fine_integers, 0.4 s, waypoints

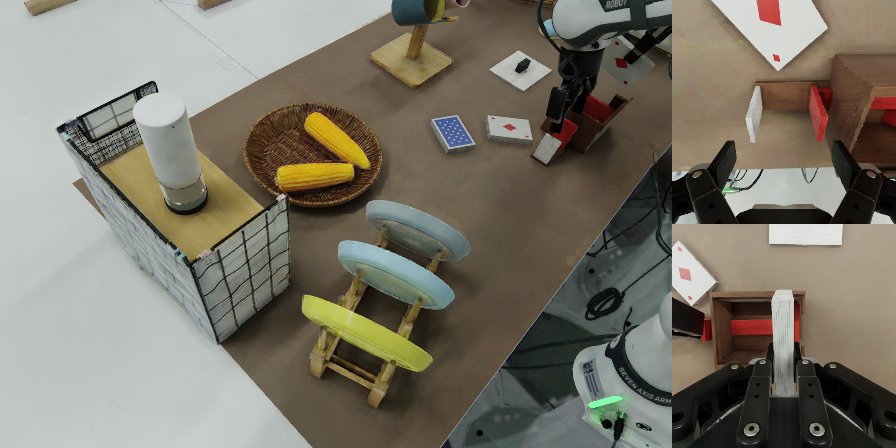R 347 -97 189, 23 -1 -97, -4 -100 0, 18. L 365 72 95, -31 1 -95, -4 -100 1, 88. Camera 246 960 732, 35 -45 -82, -72 -69 7
34689,-9665,18896,31196,-708,3608,1785,36483,7211,9507,-31011,682,4902,8800

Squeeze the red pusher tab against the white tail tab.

34391,-9645,18903,31196,-688,3515,5,36516,7136,9440,-30962,701,4934,8769
